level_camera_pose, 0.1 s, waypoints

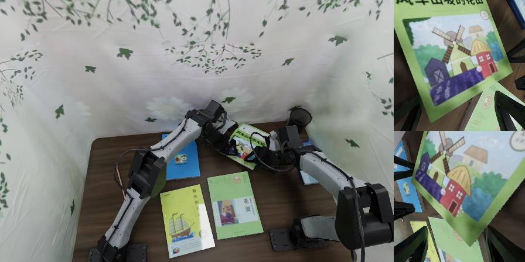R 200 841 382, -61 76 23, 76 64 -13, 66. L 105 844 442, 59 80 -11, 56 -51 -65, 84. Camera 919, -2 85 53, 100 2 0
R550710346439576523576564487066 L526711360559580489556449435084

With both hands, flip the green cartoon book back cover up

R544693348430569521571570509075 L530694349569572488550441437083
